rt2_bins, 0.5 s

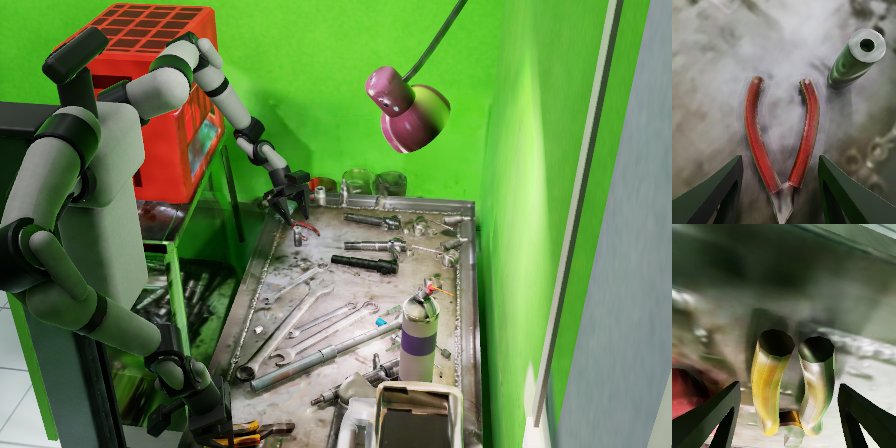R 288 -257 18, 32 11 -94, -32 95 0, 62. L 274 460 26, 43 -43 -79, -71 -70 0, 48. Camera 628 -1183 1077, -13 83 -54, 99 15 0

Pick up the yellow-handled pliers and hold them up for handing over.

0 128 128 128 128 128 128 75 130 128 137 128 128 128 114
